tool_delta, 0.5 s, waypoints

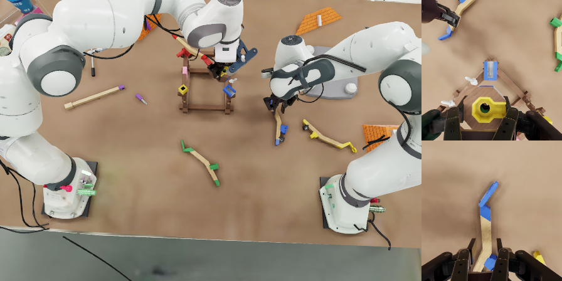R 299 1163 567, 6 97 -25, 97 0 25, 36. L 64 977 631, 2 100 -2, -72 0 -69, 57. Camera 1205, 2 94 35, 100 -2 0

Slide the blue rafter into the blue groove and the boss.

R500500526501501500464 L500500500500500500460
